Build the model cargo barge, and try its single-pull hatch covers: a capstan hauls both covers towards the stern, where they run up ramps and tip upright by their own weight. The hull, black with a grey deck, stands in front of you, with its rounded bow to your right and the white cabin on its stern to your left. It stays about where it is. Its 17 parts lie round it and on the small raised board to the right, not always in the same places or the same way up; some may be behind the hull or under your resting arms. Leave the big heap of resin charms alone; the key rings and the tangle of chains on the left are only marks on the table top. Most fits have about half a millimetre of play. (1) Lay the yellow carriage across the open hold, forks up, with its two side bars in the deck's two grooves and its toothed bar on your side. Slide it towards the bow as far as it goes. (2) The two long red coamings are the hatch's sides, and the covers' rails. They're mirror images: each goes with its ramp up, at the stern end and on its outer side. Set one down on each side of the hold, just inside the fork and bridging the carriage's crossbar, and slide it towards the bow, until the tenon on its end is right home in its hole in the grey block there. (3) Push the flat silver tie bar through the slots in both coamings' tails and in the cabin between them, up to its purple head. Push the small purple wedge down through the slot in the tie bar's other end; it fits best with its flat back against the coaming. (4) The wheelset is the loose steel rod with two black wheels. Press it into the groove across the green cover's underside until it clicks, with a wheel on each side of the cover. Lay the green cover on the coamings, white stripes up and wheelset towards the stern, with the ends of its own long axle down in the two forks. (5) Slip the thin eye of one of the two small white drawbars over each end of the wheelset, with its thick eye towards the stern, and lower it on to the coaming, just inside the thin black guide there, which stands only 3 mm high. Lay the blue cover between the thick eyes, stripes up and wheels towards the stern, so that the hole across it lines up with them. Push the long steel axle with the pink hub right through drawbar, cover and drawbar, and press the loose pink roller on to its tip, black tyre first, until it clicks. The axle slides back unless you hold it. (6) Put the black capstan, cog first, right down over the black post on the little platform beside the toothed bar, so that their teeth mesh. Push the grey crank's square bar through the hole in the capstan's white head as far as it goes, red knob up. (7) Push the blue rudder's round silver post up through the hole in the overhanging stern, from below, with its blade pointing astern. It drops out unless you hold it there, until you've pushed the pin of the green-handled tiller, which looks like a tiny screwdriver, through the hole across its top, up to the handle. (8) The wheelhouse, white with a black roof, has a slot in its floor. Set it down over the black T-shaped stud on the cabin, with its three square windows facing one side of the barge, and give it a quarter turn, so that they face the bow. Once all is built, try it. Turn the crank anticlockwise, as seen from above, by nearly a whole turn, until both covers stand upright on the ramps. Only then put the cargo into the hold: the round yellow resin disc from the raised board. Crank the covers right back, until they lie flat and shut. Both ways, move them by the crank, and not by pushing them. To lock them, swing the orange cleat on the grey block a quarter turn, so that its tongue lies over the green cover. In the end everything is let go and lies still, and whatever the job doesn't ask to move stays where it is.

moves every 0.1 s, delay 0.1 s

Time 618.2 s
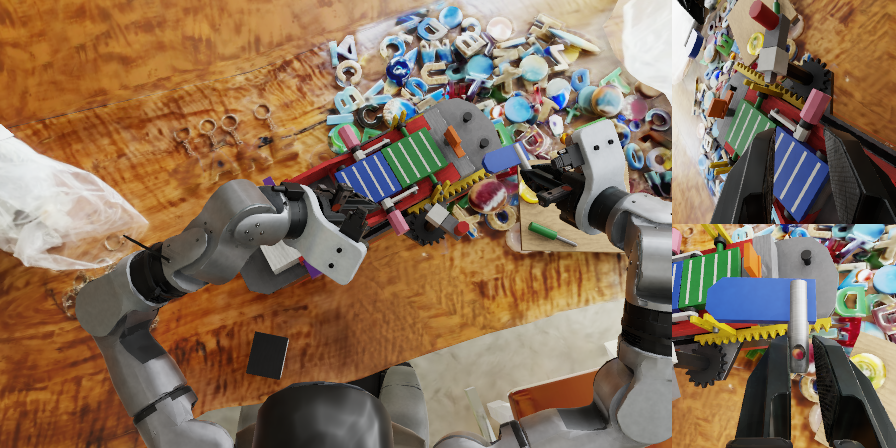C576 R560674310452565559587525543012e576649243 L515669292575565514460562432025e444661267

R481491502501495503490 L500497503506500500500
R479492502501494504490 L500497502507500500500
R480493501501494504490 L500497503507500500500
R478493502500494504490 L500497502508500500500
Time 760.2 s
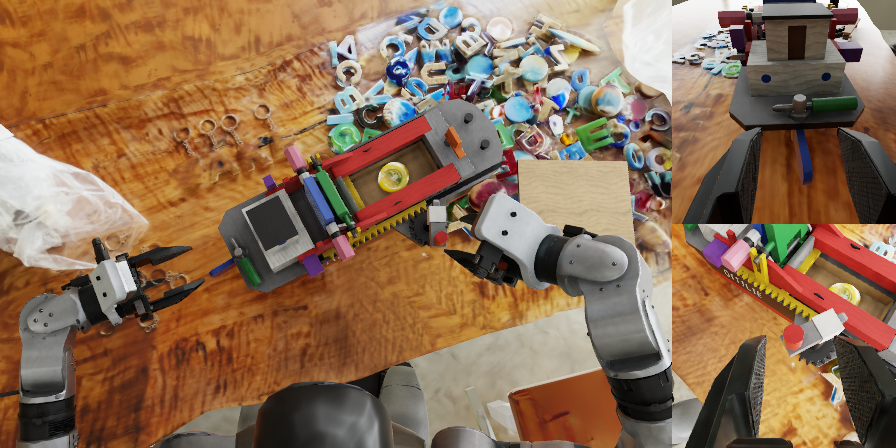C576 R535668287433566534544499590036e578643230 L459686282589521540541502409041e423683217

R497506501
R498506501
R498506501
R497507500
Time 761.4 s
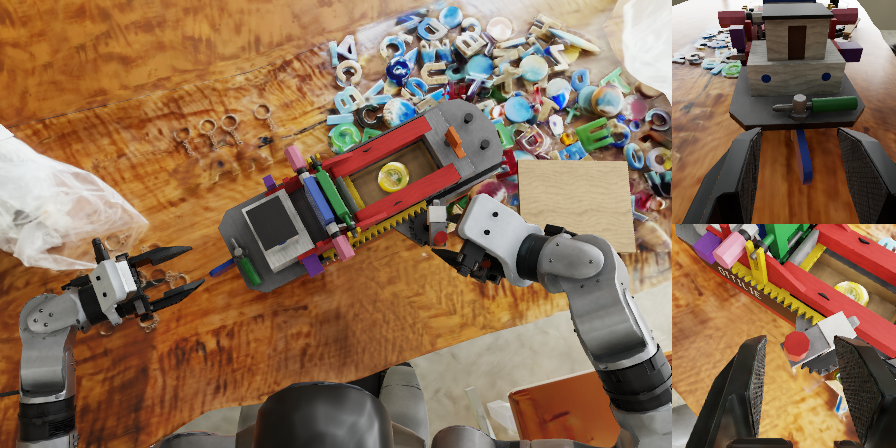C576 R533673288433566534544499590036e578643231 L459686282589521540541502409041e423683217

R498506500
R499504500
R499504500
R499504500
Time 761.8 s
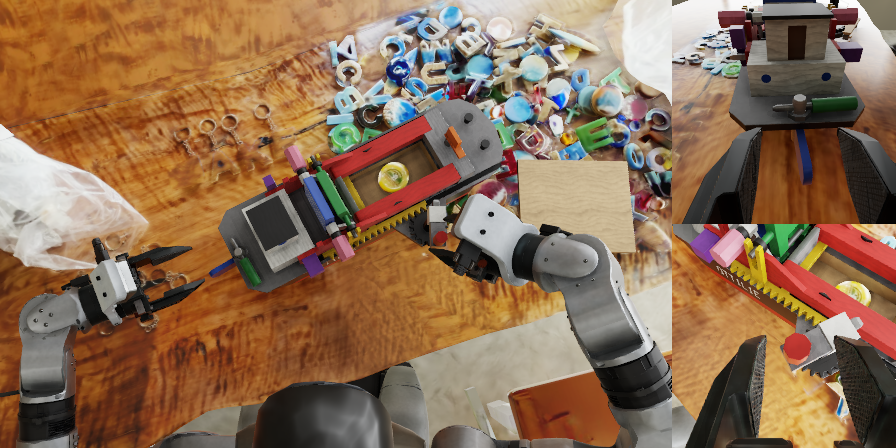C576 R532674289433566534544499590036e578643231 L459686282589521540541502409041e423683217

R499504499
R499502499
hold
hold
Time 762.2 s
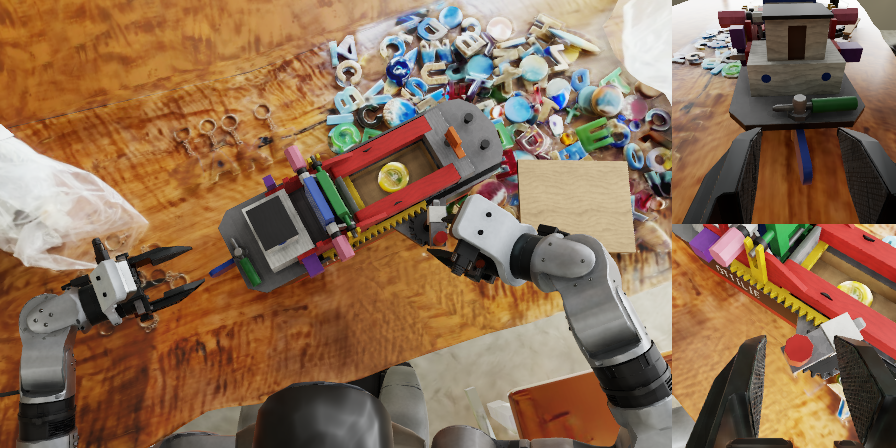C576 R532675289433566534544499590036e578643231 L459686282589521540541502409041e423683217

hold
R501502500
R501502500
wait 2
R501501500499500500464
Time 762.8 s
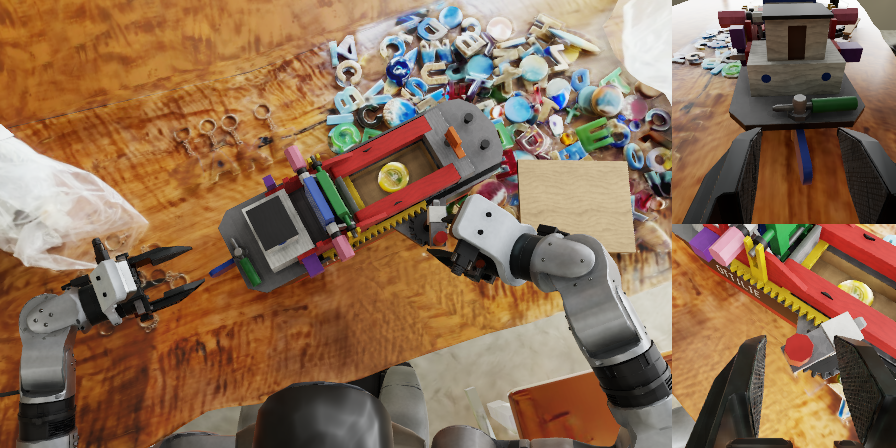C576 R532675289433566533544499590036e578643231 L459686282589521540541502409041e423683217

R501501500499500500464
R500501500500500500478
R500500500500500500487
R500500500500500500487
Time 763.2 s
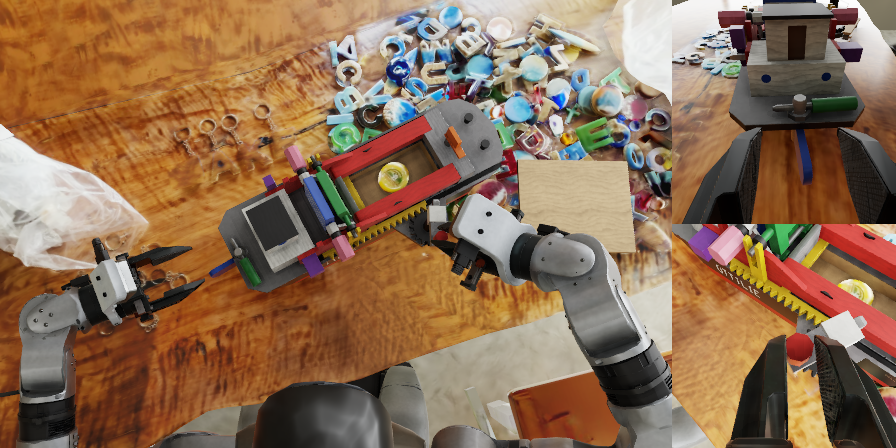C576 R532675289433566533544500590014e578643232 L459686282589521540541502409041e423683217

R501500500500500500487
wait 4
R497500500
R494500501
R490501502
R487501503
R486501506
R488501508
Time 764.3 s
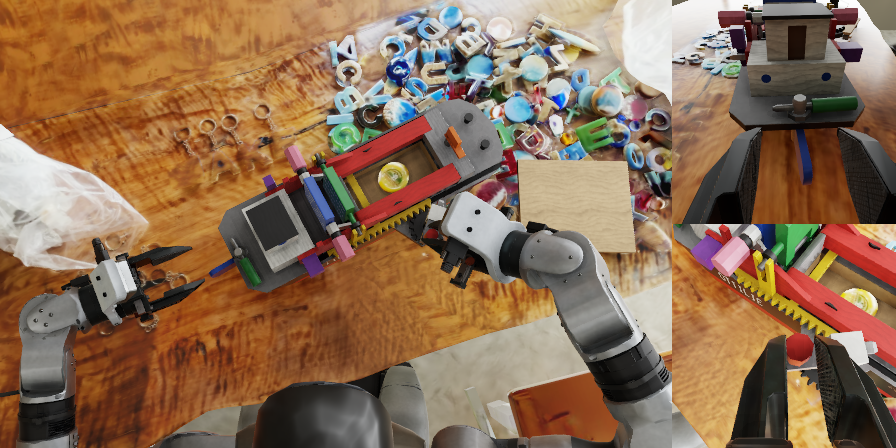C576 R528675290433566533543499590014e576642234 L459686282589521540541502409041e423683217

R490501510
R492501510
R494501512
R496501512
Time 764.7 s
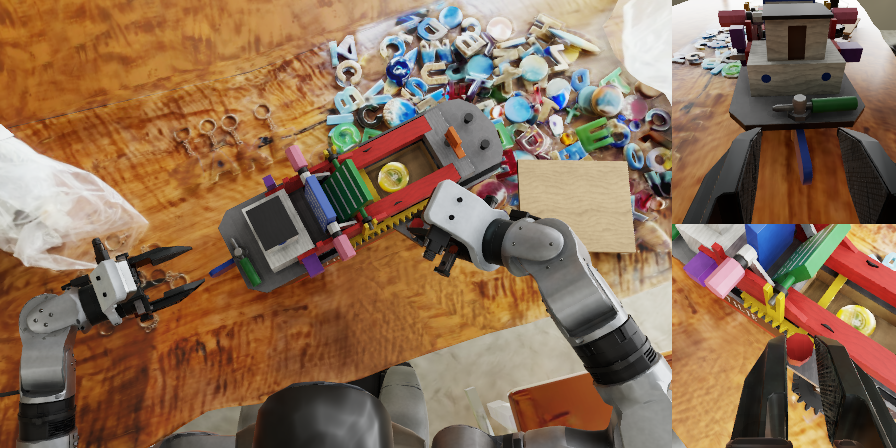C576 R525675294433566533543499590014e574640238 L459686282589521540541502409041e423683217

R499501513
R500501513
R503501514
R504501513
